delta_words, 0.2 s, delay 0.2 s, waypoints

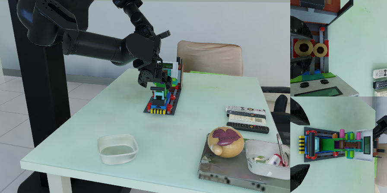R 48 389 1102, 17 64 75, 98 0 -22, 84. L 102 427 1414, 49 87 -12, -24 0 -97, 38. Camera 556, 0 37 93, 100 0 0

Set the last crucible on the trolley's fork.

R tipaway 0 open 1 L left 1 down 12 cw 1 close 38
